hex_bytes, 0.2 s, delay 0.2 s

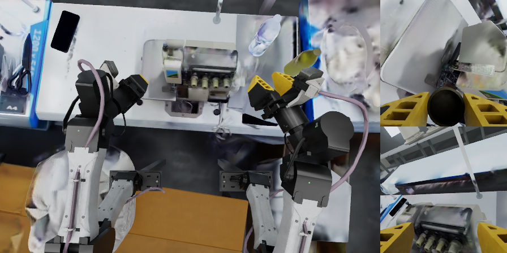R 174 491 146, -38 24 89, 87 41 27, 57. L -163 624 169, 34 72 61, 68 -63 37, 29. Camera 1166, -1 100 7, 100 1 0

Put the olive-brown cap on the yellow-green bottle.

82079D80189A84483F67A7448D37C478D752726FFF
